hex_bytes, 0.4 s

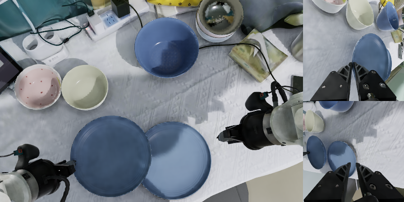R 176 853 113, -51 86 -2, 85 51 13, 17. L -196 879 54, 42 83 35, 85 -50 17, 3. Camera 965, 0 97 24, 100 0 0

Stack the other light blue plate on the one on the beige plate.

800800800800800800C7A72CA258DF7C37F07FDFFF
